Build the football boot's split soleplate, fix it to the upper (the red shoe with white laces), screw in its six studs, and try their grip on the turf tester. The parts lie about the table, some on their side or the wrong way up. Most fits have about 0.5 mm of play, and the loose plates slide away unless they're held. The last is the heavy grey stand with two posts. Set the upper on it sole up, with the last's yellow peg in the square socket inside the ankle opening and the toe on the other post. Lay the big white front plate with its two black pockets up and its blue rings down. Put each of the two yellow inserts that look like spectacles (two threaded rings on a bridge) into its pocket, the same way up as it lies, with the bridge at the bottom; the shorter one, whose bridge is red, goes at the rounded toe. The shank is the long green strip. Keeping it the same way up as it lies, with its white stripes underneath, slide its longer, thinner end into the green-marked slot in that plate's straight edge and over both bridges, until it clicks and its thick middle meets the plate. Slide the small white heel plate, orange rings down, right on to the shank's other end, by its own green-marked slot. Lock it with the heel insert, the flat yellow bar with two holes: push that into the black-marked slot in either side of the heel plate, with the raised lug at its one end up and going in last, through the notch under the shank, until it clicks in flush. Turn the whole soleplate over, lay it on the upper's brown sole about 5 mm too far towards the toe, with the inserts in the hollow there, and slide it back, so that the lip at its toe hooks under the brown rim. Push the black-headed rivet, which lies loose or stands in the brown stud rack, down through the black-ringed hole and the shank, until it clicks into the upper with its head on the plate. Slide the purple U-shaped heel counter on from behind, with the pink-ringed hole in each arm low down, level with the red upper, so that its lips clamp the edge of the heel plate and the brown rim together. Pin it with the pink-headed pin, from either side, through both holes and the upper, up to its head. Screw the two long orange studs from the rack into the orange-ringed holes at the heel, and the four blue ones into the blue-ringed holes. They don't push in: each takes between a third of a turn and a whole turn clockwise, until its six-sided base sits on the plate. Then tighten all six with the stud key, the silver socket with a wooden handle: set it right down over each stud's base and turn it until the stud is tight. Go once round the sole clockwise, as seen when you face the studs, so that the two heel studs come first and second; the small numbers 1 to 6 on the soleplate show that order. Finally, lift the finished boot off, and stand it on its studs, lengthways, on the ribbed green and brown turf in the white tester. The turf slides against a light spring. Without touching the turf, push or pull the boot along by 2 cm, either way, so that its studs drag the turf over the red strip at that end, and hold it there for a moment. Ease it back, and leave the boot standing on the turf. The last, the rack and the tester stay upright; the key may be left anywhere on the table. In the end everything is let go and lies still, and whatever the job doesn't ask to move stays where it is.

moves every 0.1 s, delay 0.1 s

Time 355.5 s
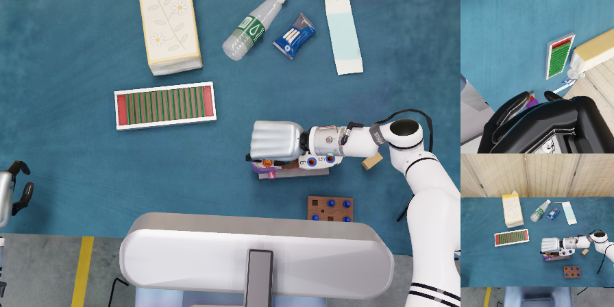C579 R520753293493588453401500514027e577664254 L395736283563567540495453588017e377666214

R499503497500499500485
R500503498500500500488
R499503498
R499502499
R499502499500507499500
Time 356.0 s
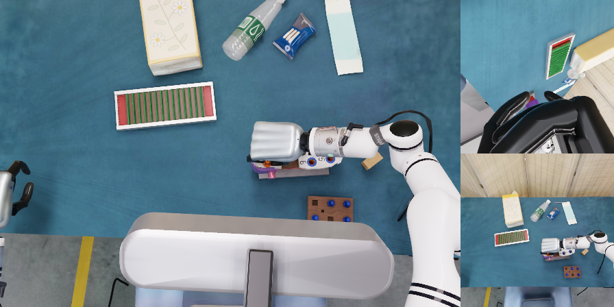C579 R520754293493588453401500514013e578664253 L395736283563567540495453588017e377666214

R499502499500514499500
R500502499499518500500
R500502499499518500500
R500502499499519500500e521494488
R501502499499519500500
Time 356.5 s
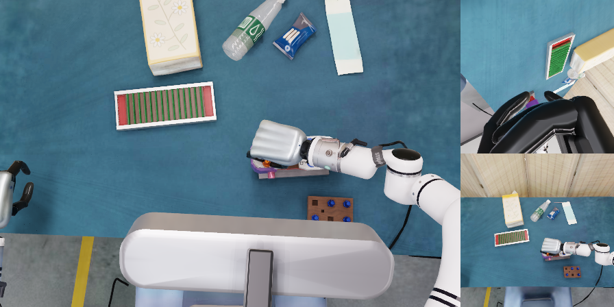C579 R519754293482589457408499538013e587660248 L395736283563567540495453588017e377666214

R501502499498520500500
R501501498498519500500
R501501498497520501500
R491502490496514503500
R500501496496515502500e498594435
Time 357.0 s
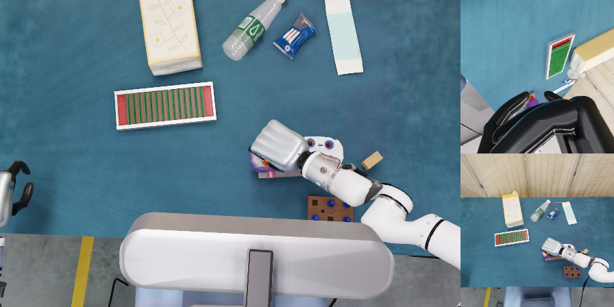C579 R519754293471589465422499563013e600675233 L395736283563567540495453588017e377666214

R503501500499517499500e478578446
R505502503501519498500
R504502502501519499500
R503502502500519499500
R503502501500519499500
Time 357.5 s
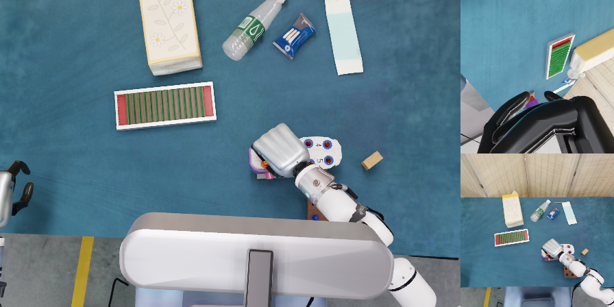C579 R519754292460588474445500583013e589709209 L395736283563567540495453588017e377666214

R503502501500519499500e465521481
R503502501500511499519e484508493
R503502500501502498519
R502501500500500499511
hold
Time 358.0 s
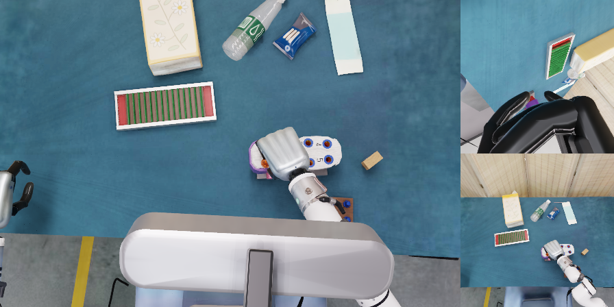C579 R519754292456588482462500592022e577717202 L395736283563567540495453588017e377666214

hold
hold
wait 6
R502484499
R504467497500499501500
R514472491502495502500e537479504
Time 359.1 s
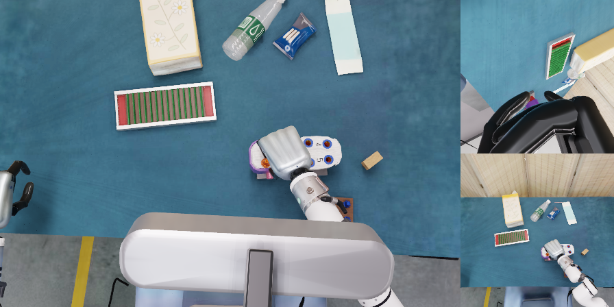C579 R520752292457589482462500592023e578717203 L395736283563567540495453588017e377666214

R526488484503492501500e552470485
R534496480503492500500
R519496487501495502500
R519503488500495502500
R524507485501492501500
